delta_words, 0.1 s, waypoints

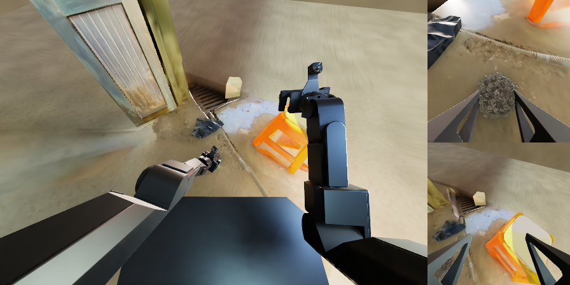R 292 365 399, 8 51 86, 99 -12 -2, 99. L 8 770 332, 49 66 56, 76 0 -65, 57. Base. Camera 790, 0 87 49, 100 0 0

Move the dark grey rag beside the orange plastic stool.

R right 0 tipaway 0 L up 5 away 5 tipnear 1 tipleft 1 close 7 B500500500
